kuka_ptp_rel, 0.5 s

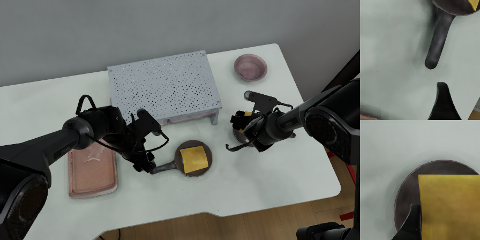R joints 21 128 -46 81 -30 -32, 361 -263 91, 46 -31 -83, -50 -86 5, 75. L joints -27 122 -68 -24 43 50, 291 77 144, -14 -30 -94, -85 -46 27, 48. Camera 63 28 859, 41 -8 -91, -19 -98 0

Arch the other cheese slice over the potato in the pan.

R: PTP_REL {A1 0.01, A2 0.05, A3 -0.23, A4 0.29, A5 -0.07, A6 -0.37}
R: GRIP(70.1)
L: PTP_REL {A1 -3.77, A2 0.90, A3 5.53, A4 6.46, A5 -11.07, A6 7.25}
L: GRIP(43.1)
